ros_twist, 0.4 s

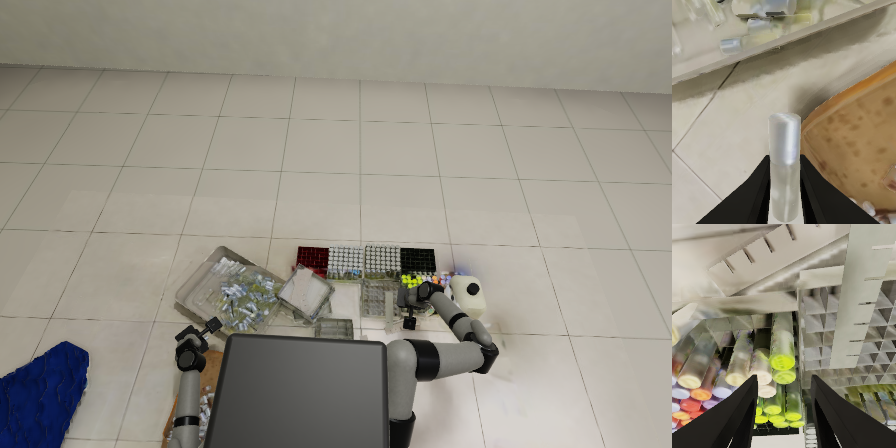R 438 -284 109, 26 -2 -97, 10 99 1, 35. L 234 462 125, 30 8 -95, -68 -69 -27, 19. Camera -159 -18 1471, 57 2 -82, 5 -100 2

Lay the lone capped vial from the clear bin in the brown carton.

right_twist: {linear: {x: 0.000, y: 0.000, z: 0.000}, angular: {x: 0.00, y: 0.00, z: 0.00}}
right_gripper: {position: 0.035}
left_twist: {linear: {x: -0.109, y: -0.022, z: -0.022}, angular: {x: 0.00, y: 0.00, z: -0.28}}
left_gripper: {position: 0.014}
